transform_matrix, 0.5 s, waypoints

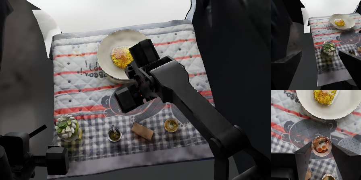R 466 -60 68, 31 13 -94, 38 -92 -1, 38. L 328 219 153, 78 -10 -62, -13 -99 0, 86. Camera 153 0 766, 42 -5 -91, -10 -100 0
right matrix: 0.872 0.380 0.309 0.466 0.356 -0.925 0.134 -0.060 0.337 -0.007 -0.942 0.068; gripper: 0.038
left matrix: 0.615 -0.128 0.778 0.328 -0.077 -0.992 -0.102 0.219 0.785 0.003 -0.620 0.153; gripper: 0.086

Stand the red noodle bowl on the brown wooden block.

right matrix: 0.826 0.483 0.290 0.367 0.454 -0.875 0.167 -0.049 0.334 -0.006 -0.942 0.057; gripper: 0.028
left matrix: 0.616 -0.127 0.777 0.328 -0.076 -0.992 -0.101 0.219 0.784 0.003 -0.621 0.153
